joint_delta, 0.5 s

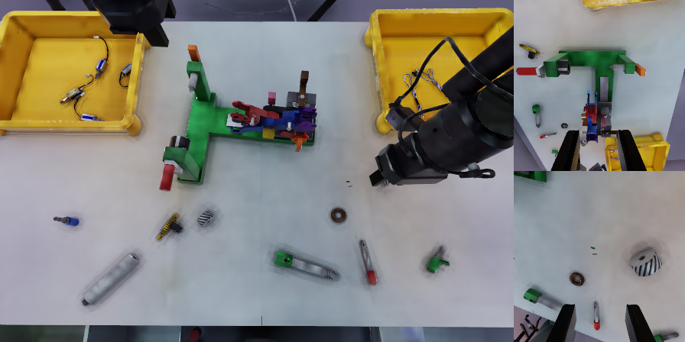R joints -35 -57 26 -101 -73 84 -64, 281 -240 94, -17 26 -95, 10 -95 -28, 45. L joints -96 54 -54 -87 88 98 -50, 420 124 316, 0 -7 -100, 99 -10 1, 33. Camera 143 3 602, 29 0 -96, 1 -100 0

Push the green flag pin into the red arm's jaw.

R746475340503516490695501 L500500500500500500500501
